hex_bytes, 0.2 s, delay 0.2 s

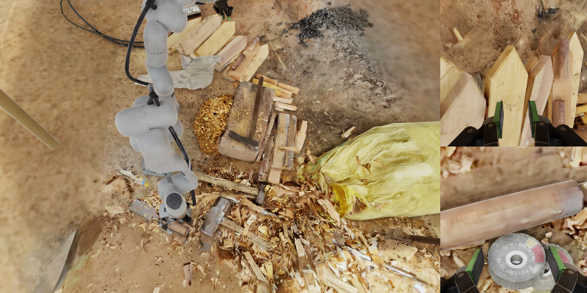R -212 1517 347, -5 100 3, -81 -6 59, 88. L 39 1241 1556, 29 95 9, 84 -21 -50, 37. Camera 1524, 0 89 45, 100 0 0

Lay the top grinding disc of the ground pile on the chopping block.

80380480480080080035B8018027FD800800800956
